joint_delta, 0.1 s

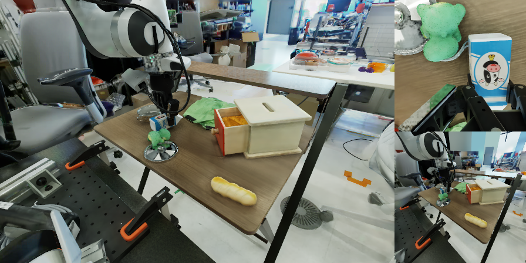R joints 6 36 6 -119 -12 156 34, 564 131 30, 1 0 -100, 22 98 0, 38. Camera 232 -346 338, 59 61 -53, 69 -72 -5

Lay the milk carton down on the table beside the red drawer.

R487442516479515459487463
